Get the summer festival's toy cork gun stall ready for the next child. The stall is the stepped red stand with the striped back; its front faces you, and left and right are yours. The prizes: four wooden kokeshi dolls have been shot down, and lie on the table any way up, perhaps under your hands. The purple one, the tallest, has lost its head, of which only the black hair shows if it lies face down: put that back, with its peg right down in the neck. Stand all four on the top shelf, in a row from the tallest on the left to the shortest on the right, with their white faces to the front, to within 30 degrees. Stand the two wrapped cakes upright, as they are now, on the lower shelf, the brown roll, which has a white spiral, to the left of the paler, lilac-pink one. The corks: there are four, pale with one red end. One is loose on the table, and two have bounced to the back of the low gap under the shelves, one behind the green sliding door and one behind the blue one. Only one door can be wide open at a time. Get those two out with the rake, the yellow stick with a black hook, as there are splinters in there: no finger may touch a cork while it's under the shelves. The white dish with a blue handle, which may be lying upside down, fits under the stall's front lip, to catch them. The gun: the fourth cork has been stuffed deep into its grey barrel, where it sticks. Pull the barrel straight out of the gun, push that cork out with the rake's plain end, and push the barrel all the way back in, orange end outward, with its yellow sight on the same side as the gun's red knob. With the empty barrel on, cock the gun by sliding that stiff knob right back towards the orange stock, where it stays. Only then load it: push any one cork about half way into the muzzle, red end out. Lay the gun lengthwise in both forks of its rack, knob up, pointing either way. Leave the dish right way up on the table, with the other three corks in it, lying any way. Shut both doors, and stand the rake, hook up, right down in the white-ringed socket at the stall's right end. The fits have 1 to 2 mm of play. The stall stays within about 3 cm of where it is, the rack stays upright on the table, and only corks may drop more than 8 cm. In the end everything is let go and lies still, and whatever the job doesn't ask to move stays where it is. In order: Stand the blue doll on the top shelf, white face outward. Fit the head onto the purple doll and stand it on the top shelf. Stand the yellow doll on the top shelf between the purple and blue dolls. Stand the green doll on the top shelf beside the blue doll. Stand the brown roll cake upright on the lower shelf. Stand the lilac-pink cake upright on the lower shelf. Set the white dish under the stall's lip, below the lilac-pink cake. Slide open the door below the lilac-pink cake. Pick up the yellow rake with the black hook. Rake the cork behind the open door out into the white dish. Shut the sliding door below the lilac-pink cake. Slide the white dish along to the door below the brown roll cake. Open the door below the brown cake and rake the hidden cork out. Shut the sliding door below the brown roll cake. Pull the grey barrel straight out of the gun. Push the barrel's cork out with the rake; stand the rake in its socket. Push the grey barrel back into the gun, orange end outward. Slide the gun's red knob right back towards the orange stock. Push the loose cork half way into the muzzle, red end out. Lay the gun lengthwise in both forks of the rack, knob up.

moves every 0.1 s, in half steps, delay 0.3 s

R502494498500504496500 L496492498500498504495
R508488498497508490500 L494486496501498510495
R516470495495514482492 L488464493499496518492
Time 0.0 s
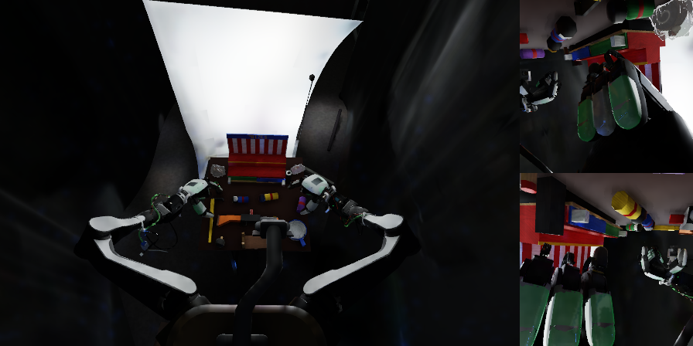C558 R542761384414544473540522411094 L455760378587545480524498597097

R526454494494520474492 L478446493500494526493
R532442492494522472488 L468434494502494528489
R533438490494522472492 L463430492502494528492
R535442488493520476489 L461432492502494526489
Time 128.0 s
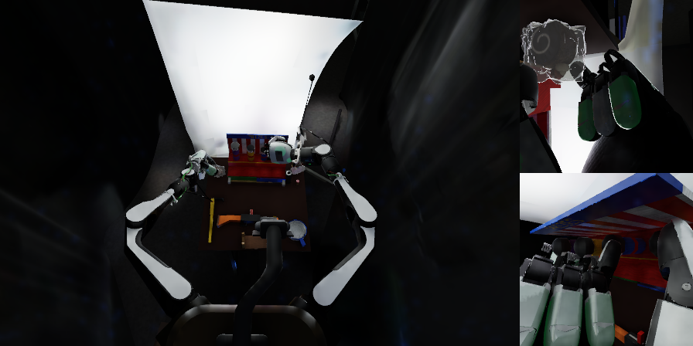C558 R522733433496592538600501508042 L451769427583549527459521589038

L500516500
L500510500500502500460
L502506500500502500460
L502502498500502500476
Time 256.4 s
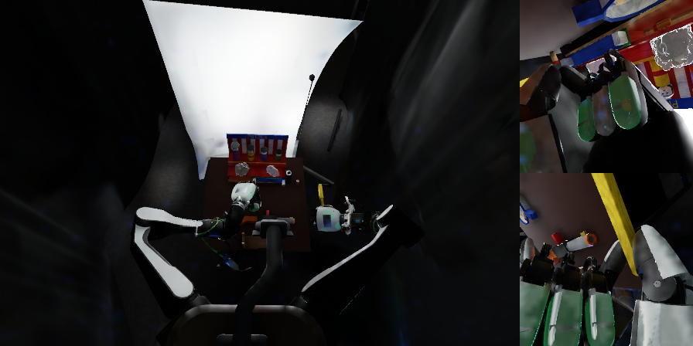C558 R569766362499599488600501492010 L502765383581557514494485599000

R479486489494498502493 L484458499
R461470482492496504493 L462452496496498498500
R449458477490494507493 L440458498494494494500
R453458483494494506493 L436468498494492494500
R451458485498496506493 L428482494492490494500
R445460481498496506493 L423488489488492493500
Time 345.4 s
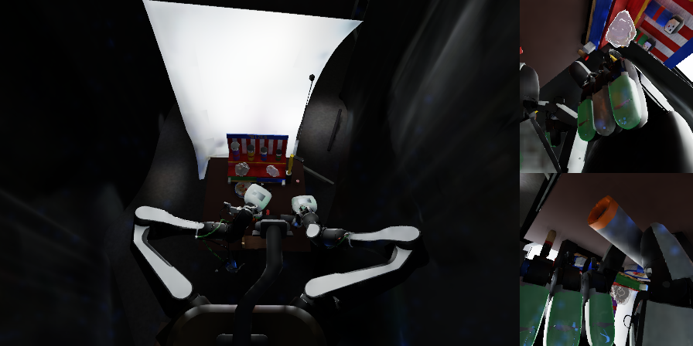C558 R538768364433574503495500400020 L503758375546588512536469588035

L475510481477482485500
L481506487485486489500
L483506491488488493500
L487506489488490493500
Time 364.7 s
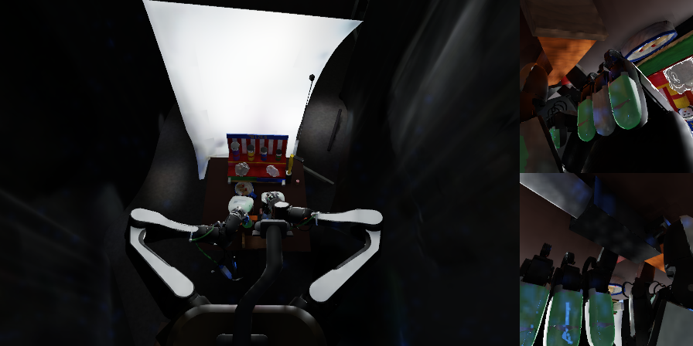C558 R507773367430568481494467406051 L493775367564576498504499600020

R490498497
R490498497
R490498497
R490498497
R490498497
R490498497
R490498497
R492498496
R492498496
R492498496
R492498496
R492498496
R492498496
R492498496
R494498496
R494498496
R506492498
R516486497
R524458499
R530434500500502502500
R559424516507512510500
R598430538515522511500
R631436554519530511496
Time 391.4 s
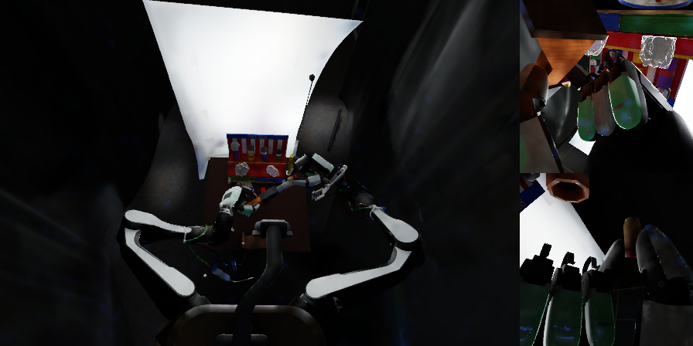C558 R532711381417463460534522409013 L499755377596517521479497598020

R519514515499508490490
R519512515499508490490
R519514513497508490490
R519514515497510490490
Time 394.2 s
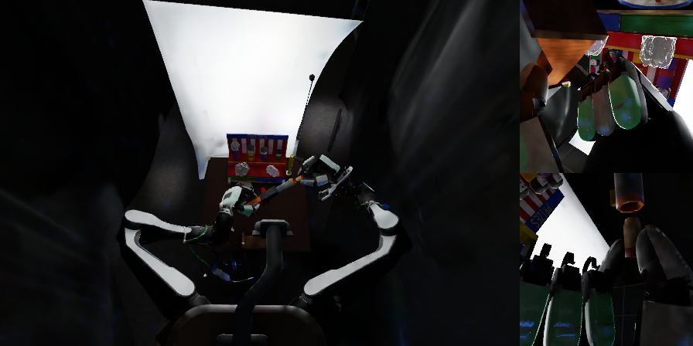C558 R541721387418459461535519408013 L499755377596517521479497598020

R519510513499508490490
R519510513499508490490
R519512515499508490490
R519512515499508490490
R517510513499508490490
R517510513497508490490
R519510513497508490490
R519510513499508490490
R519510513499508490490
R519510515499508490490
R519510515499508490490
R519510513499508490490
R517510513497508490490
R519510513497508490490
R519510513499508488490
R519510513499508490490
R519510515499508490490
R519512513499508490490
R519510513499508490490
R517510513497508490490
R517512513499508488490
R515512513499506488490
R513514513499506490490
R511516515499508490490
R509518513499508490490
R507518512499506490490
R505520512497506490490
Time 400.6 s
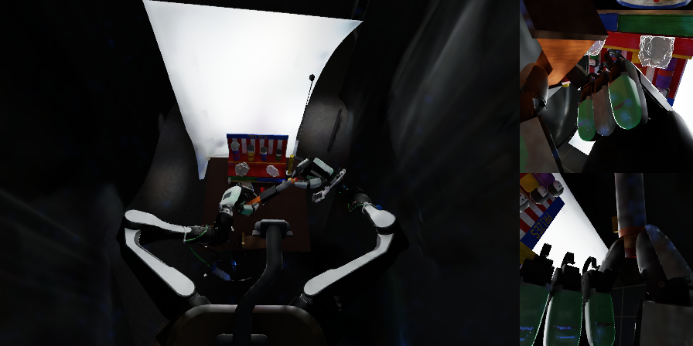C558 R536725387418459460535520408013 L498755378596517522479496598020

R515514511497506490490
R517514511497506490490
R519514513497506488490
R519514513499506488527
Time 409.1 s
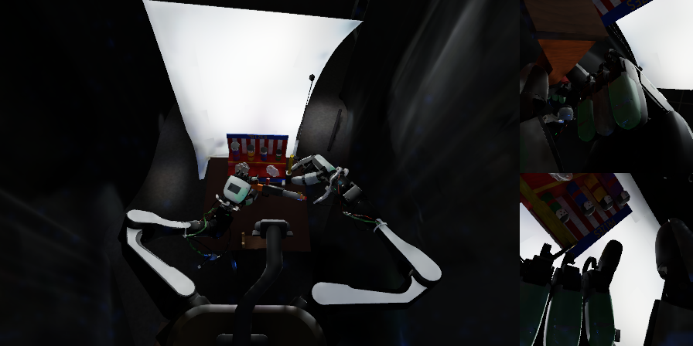C558 R535721389402487514489478403039 L499741387586543527516426565020

R480526499466502472506 L493490514517500509490
R482524501468498470506 L494494508508498506490
R488524501470498470505 L496496504
R494516500479500481505 L498498504
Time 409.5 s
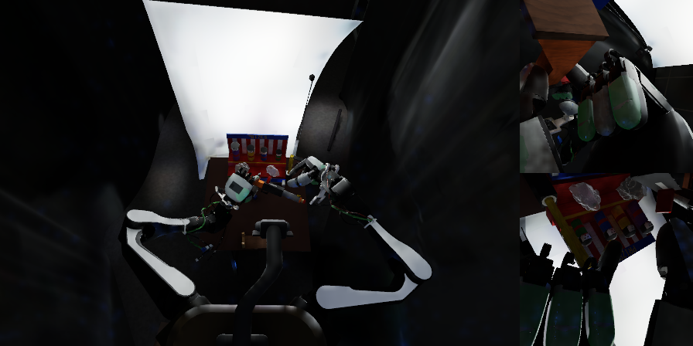C558 R532726389402511519478465409040 L499738390583546531527418550020

R496514500481498481505 L498498504
R500516500479498477505 L496498502
R504516502479500477505 L496498502
R498516498477500477505 L496498504
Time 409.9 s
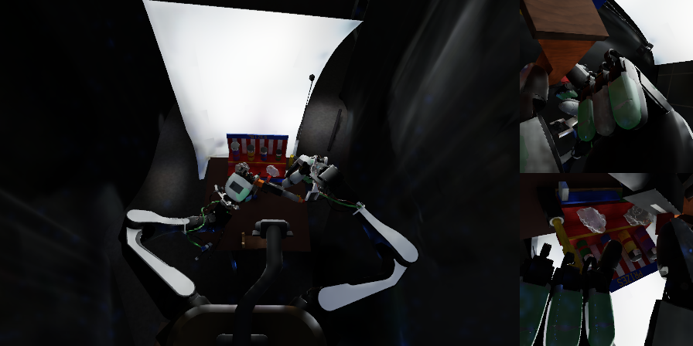C558 R528729389405528513475455414041 L499738390582547532529417548020

R498516498474500473505 L496498504
R500514498481500479505 L496498502
R500510498485500487505 L498498502
R506510498487502487505 L498498502
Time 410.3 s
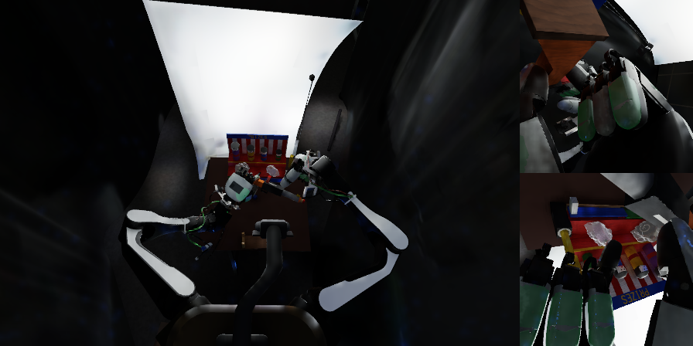C558 R527731389410542507470448420041 L499738390582547532529417548020

R514510497489504489505 L498498502
R514508497494502492505 L496498504
R516506497496502496505 L496498504
R518506497496504496505
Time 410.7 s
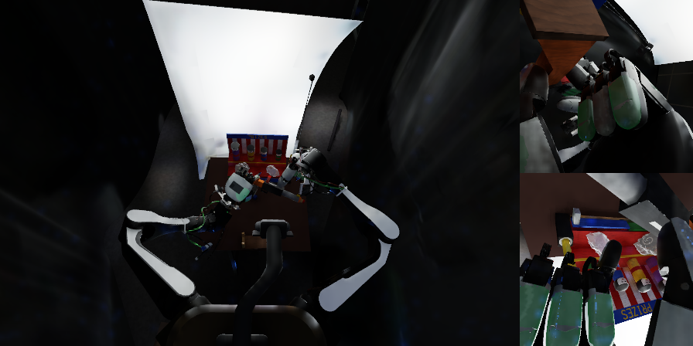C558 R525732389413549502467445424042 L499738390582547532529417548020

R518508497496504496505
R518508497496504496505
R518508497496504496505
R518508497496504496500
R518508497496504496500
R518508497496504496500
R514506499
R510504499
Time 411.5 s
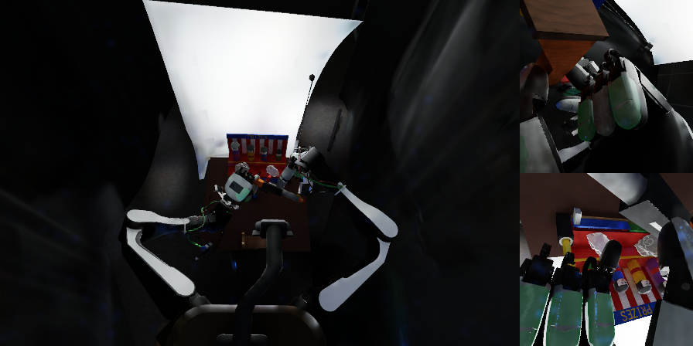C558 R524732389413550502466445424042 L499738390582547532529417548020

R506502500
R504502498
R504502498
hold
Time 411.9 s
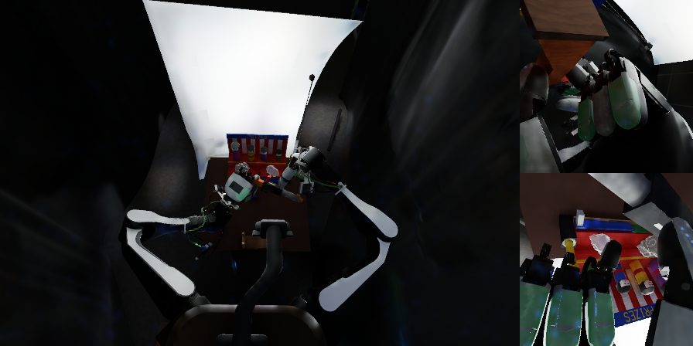C558 R525732389414551502465444425042 L499737390582547532528417548020

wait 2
R498504498
R492506496500500502500
R479512491498496506500
R471518490498496508500
R479514491498498506500
R487514491
R489516489
R491518489
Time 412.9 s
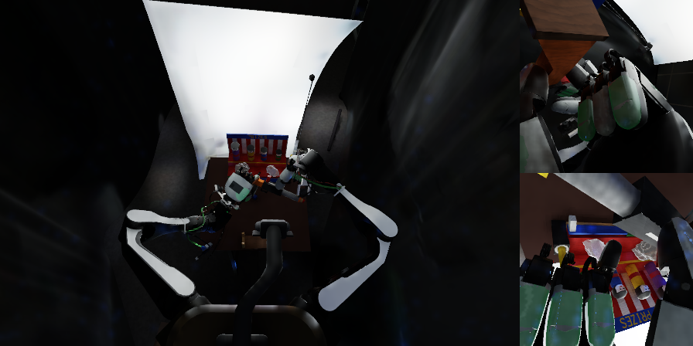C558 R522734388412548501468442425042 L499737390582547532528417548020

R496512492
R498510494
R498512494
R497514490
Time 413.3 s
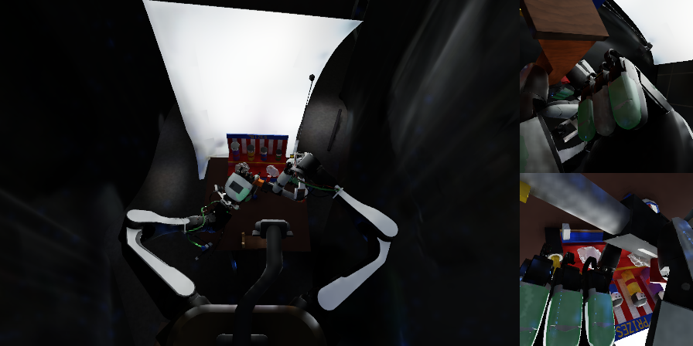C558 R520737386412547500469441425042 L499737390582547532528417548020

R497514490
R498510492
R498506496500498500460
R500502500500498502460
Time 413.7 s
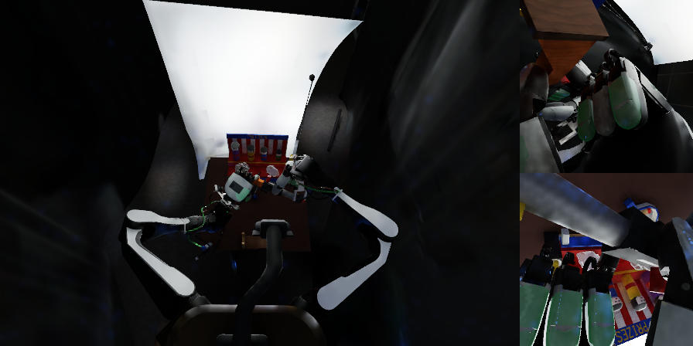C558 R519739385412547500469441425042 L499737390582547532528417548020

R500502500500500500469
R502500500500500500474
R500500500500500500474
R500500500500500500474
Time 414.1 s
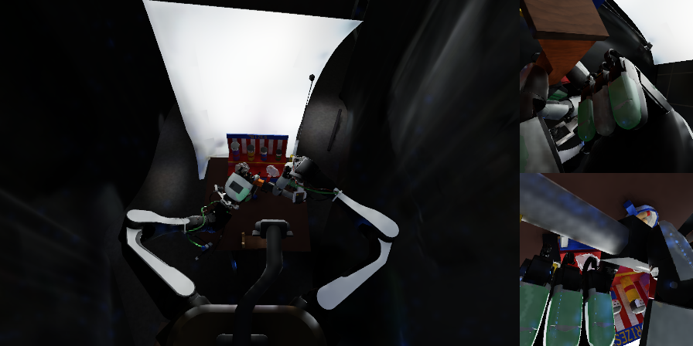C558 R519740384412547500469442425029 L499737390582547532528417548020

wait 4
L500500500500500500535
L500500500500500500535
L500500500500500500527
L500504498498500500517
R498498502 L500504498498500500511
L500504498500502502507
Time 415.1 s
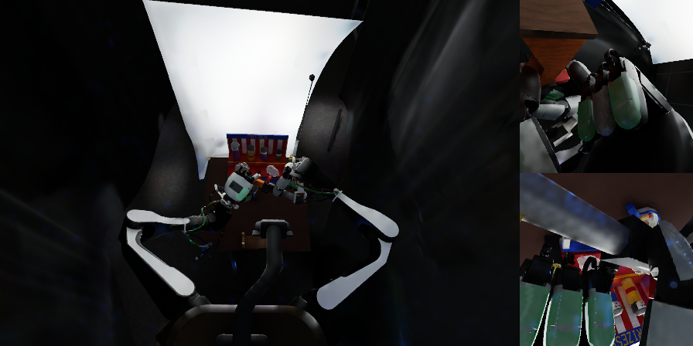C558 R519741384412548499469442425029 L499737391583546533528417548033

L498500494500502502505
L493494490500500500505
L483484481
L476474469
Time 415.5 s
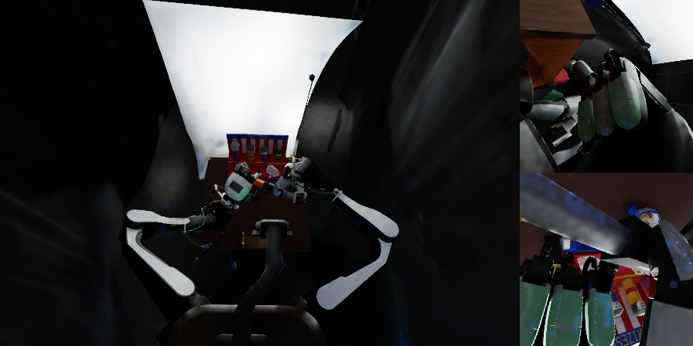C558 R519741384412548499469441425029 L499737391583546533528416547045

L456470467498500506500
L438470470499500512500
R496502492504498500490 L421476481501498518500
R493504484506496498490 L413484487501496522500
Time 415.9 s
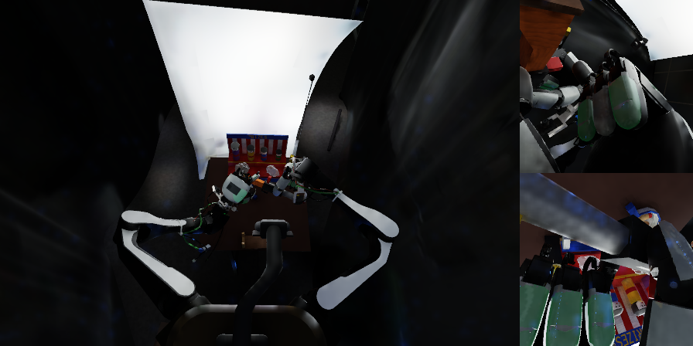C558 R519741384412548499469442425029 L496733386583546532528417548046

R495506480506494498490 L417488493501496524500
R492512468512490495490 L418490495501496524500
R489516459518486493490 L413490493501496524500
R487518451517484491490 L411490493501496524500
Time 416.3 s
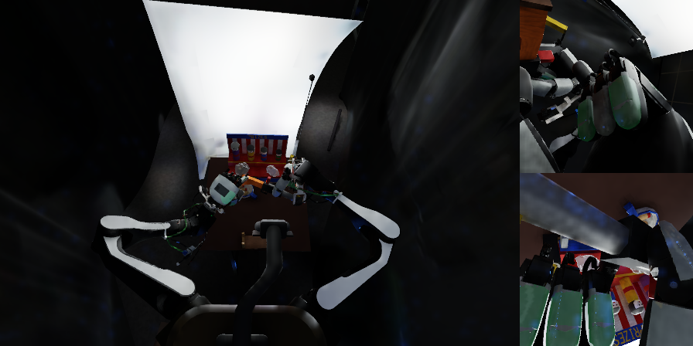C558 R519741383412548500469443424029 L486729382579552531534419548046

R485520445518482493490 L410488495502496526500
R485520443520482493490 L410488495502496526500
R487520443519482491490 L412488495502496526500
R486522437523480489490 L440492498501496518500
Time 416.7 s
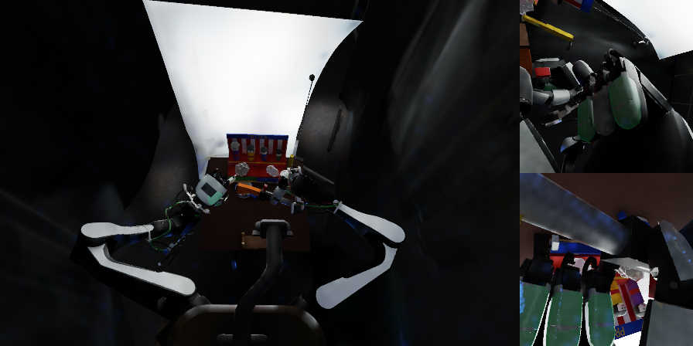C558 R516743375414551498475454415029 L471727380571563531546425547046

R482526431527478488490 L468496502503496510500
R487520445517482491490 L488500501
R486520441517482491490 L496502500
R487520447523484491490 L500504500
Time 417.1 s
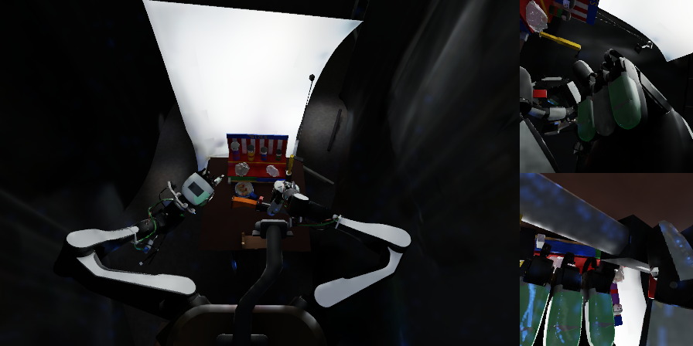C558 R512747365417556497482469406028 L458725379562571533554431547046

R489520447519482489490 L500504498
R487518451513484491490 L500504498
R490514463514488493490
R492512466512490493490
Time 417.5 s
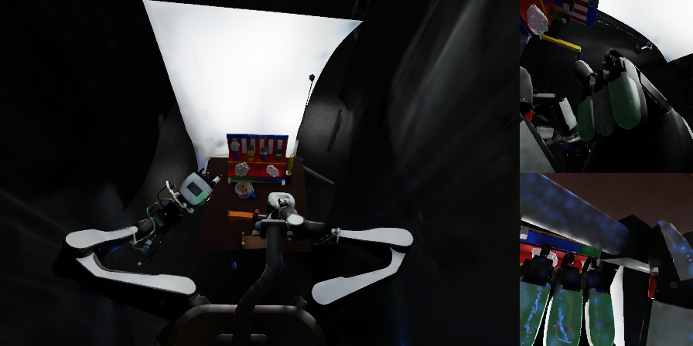C558 R509750355420560497492484402028 L458725379562571533555431547046

R490510471510490495490
R491508477508492496490
R493508482508494498490
R495506484506494498490
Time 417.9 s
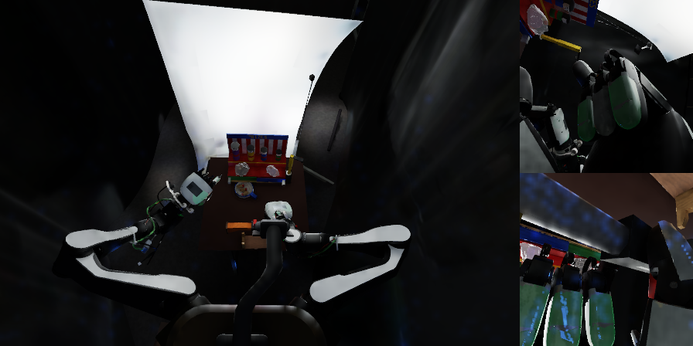C558 R508753349423564497497491400028 L457725379561571533555431547046

R495506484506494496490
R495504484508496498490
R493504486506496498490
R495504490
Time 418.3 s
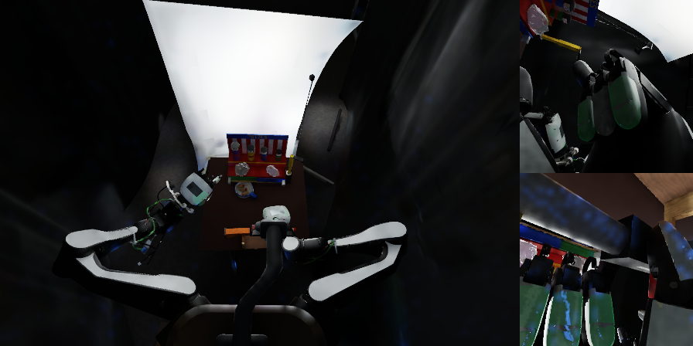C558 R507754345424565496502496400028 L457725379561572533555431547046

R498500496
hold
hold
hold
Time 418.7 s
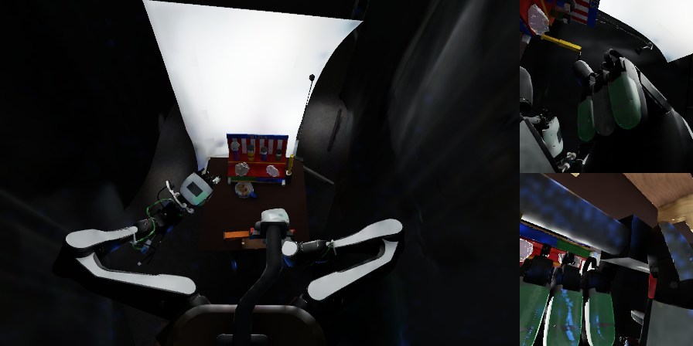C558 R506755343425566496504498400028 L457725379561572533555431548046

hold
hold
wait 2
R500508500
R500516500500500502490
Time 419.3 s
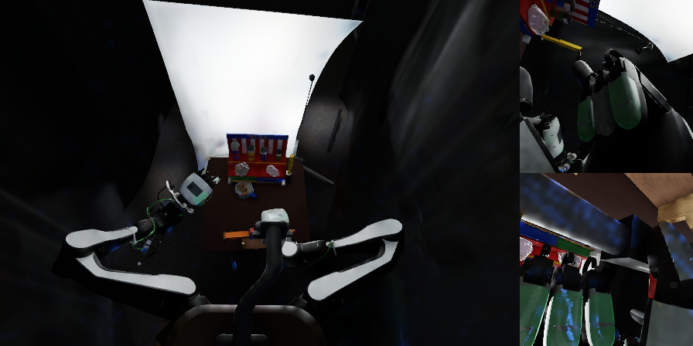C558 R506755343425566496504499400028 L457725379561572533555431548046

R498534498498502504490
R500542500
R500536500
R498530498
R496526500498500502490
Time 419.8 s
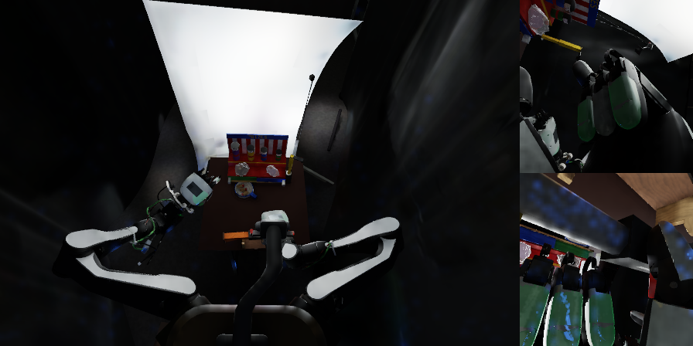C558 R505758343424564497504499400028 L457725379561572533555431548046

R498526498
R500518500
R500514500
R500514502
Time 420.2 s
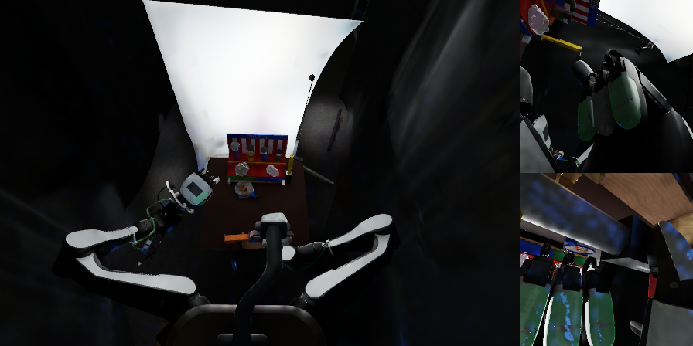C558 R505764343423564496504498400028 L457725379561572533555431548046

R500516500
R500512500
R500510500
R498508502
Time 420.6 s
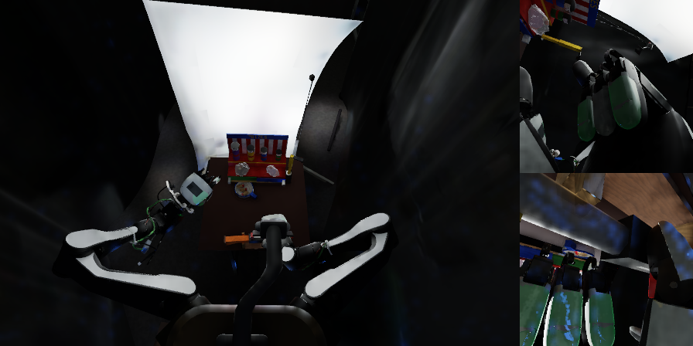C558 R505767343423564496504498400028 L457725379561572533555431548046

R500506502500500500525
R500504500500500500525
R500502500500502500520
R500502498500502500513
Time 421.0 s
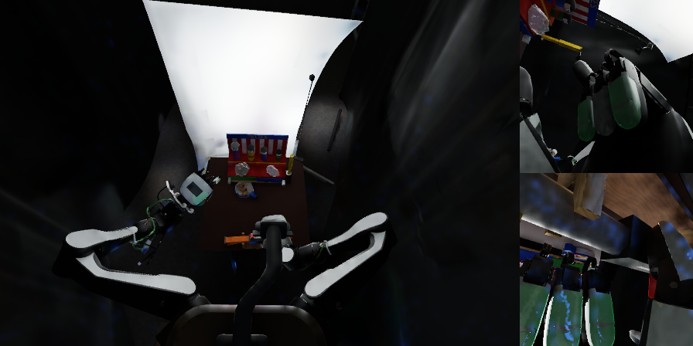C558 R505768343424564496504498400028 L457725379561572533555431548046

R500502498498500500509
R502504498498500500507
R502504500498500498506
R502504500498500498505
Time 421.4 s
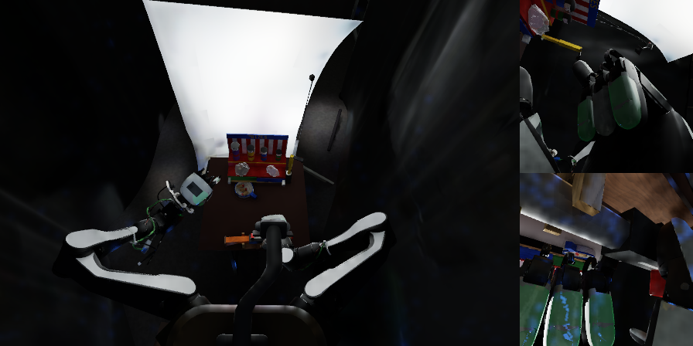C558 R505768343423564497503500400042 L457725379561572533555431548046

R502502500500502500505
R502502500500502500505
R504504500498500498505
R502504498498500500505
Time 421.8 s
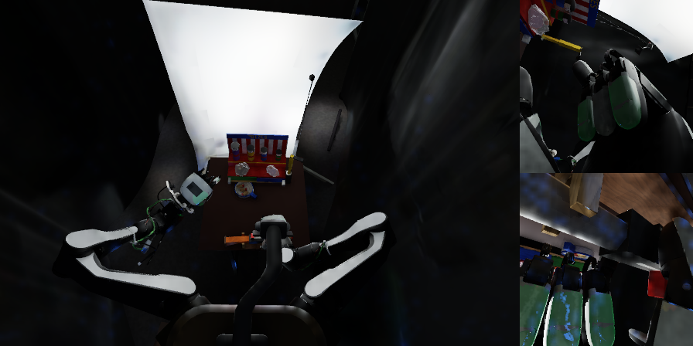C558 R505768343423564496504499400044 L457725379561572533555431548046

R502504498498500500505
R502504500
R504502500
R504502500
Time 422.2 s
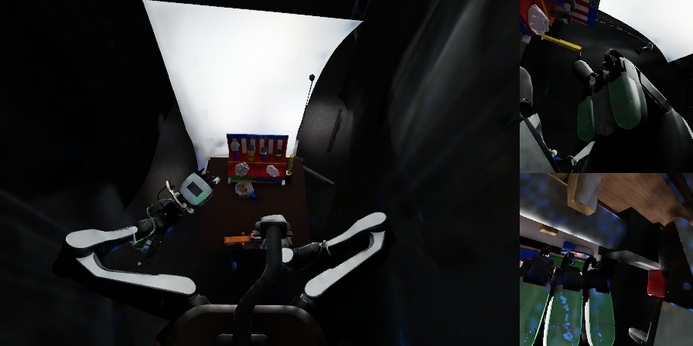C558 R505768343423563497504499400044 L457725379561572533555431548046

R504504500
R502504500
R502504500
hold
R504504500
R504504500
R502504500
R502502500
hold
R504504500
R504504500
R504504500
R502504500
R502496498
R502486500
R504468502
R504452500
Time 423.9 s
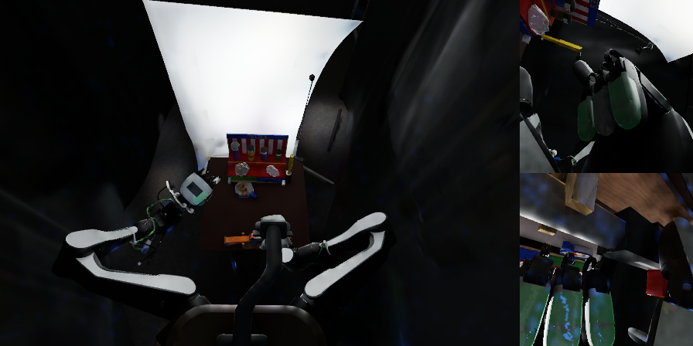C558 R504768343423563496504499400044 L457725379561572533555431548046

R510432503
R516420505
R541432512
R563450518
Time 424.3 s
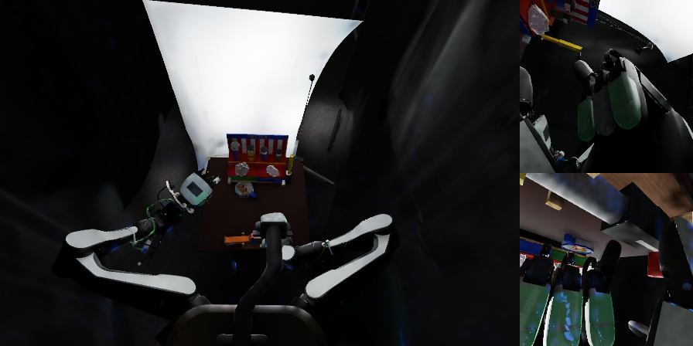C558 R505761343424564495505498400044 L457725379561572533555431548046

R571468520500508498500
R580476523502510498500
R582478523502506500500
R589480521
